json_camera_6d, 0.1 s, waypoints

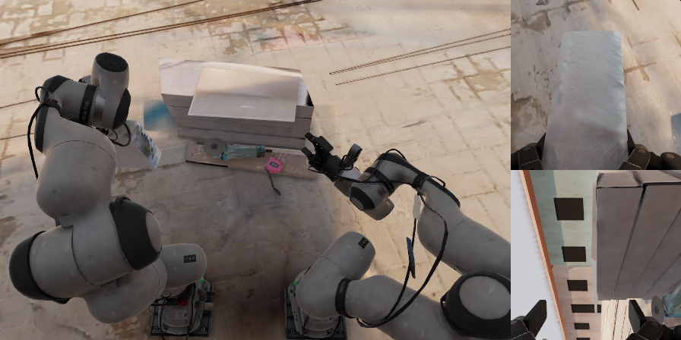R 171 -100 1034, -65 -67 36, 0 48 88, 89. L -503 -125 988, -46 38 80, 11 -87 48, 74. Camera 1172, 0 -48 -88
{"right": {"position": [0.171, -0.100, 1.034], "rotation": [0.759, -0.572, 0.311, 0.000, 0.478, 0.878], "gripper": 0.089}, "left": {"position": [-0.503, -0.125, 0.988], "rotation": [-0.879, -0.310, -0.362, 0.110, -0.871, 0.478], "gripper": 0.074}}

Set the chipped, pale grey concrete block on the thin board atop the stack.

{"right": {"position": [0.171, -0.100, 1.034], "rotation": [0.758, -0.569, 0.317, -0.004, 0.482, 0.876], "gripper": 0.089}, "left": {"position": [-0.423, -0.151, 0.882], "rotation": [-0.859, -0.436, -0.270, 0.293, -0.850, 0.438], "gripper": 0.034}}
